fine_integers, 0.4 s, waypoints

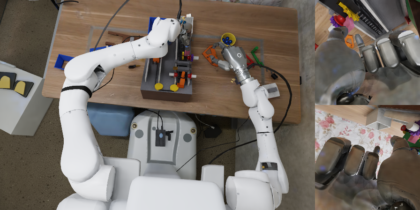R 560 -188 181, 46 48 -74, -88 14 -46, 30, tips -62 -141 236, -59 -180 237, -29 -143 139, -8 -144 134, 11 -149 126. L 578 -60 177, -34 -10 -93, 94 4 -35, 19, tips -62 152 219, -61 179 220, -33 153 124, -12 156 120, 8 161 112. Camera 107 43 1037, 20 2 -98, 8 -100 0
56000,-18771,18098,-16955,17147,220,2984,-6182,-14089,23607,-5852,-18019,23679,-2906,-14286,13905,-830,-14351,13416,1133,-14886,12601,57797,-6015,17667,-20058,-21253,4718,1904,-6220,15189,21895,-6068,17945,21987,-3289,15340,12364,-1168,15585,11999,824,16128,11233

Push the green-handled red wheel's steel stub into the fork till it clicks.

47396,-29113,13043,-16214,20430,1317,3198,-6143,-14171,23586,-5825,-17946,23661,-2906,-14286,13905,-829,-14351,13416,1131,-14892,12596,57817,-5970,17720,-20071,-21253,4728,2200,-6195,15236,21878,-6052,17905,21974,-3289,15341,12364,-1175,15598,11981,824,16128,11233
